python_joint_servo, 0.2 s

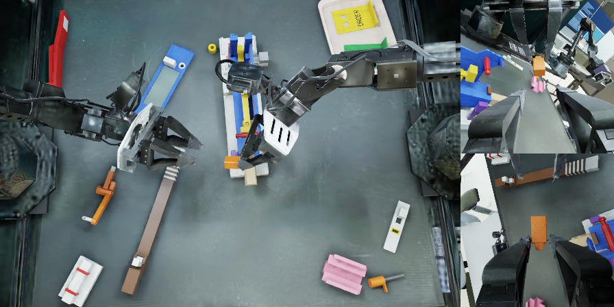R joints -9 -3 25 48 39 -11, -37 -17 185, -37 63 -69, 75 -23 -62, 17. L joints 14 2 63 34 -69 -52, -20 68 173, -30 -95 0, -75 24 62, 31. Camera -199 8 874, 24 0 -97, -4 -100 -1
right.servo_j([-0.159, -0.057, 0.430, 0.837, 0.673, -0.199])
right.gripper.move(0.017)
left.servo_j([0.246, 0.029, 1.091, 0.594, -1.207, -0.909])
left.gripper.move(0.031)

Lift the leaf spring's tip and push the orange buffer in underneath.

right.gripper.move(0.000)
left.servo_j([0.223, 0.048, 1.081, 0.557, -1.214, -0.893])
left.gripper.move(0.032)
